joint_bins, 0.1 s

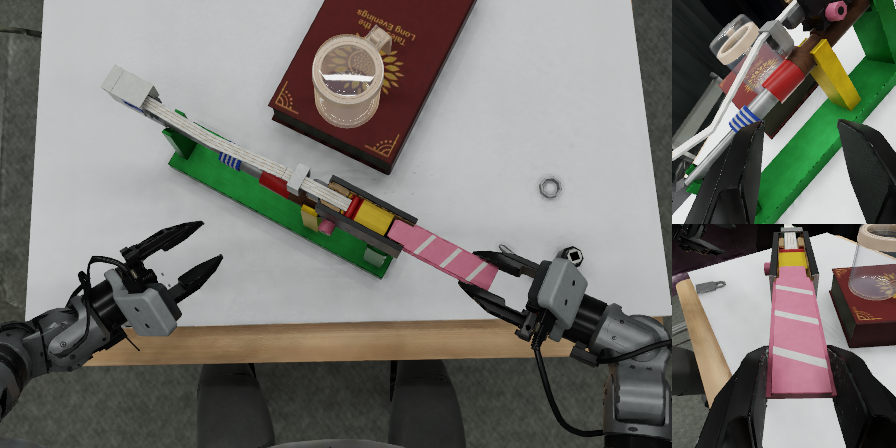R joints 15 -36 -11 -7 27 2 67, 214 -161 163, 48 84 -26, 86 -51 -6, 31. L joints -45 69 -102 23 -15 -60 24, 259 127 140, 54 -81 -21, -74 -35 -57, 41. Camera 125 -11 952, 18 -1 -98, -4 -100 0

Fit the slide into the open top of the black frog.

128 128 128 127 128 129 127 0 128 128 128 128 128 128 128 130
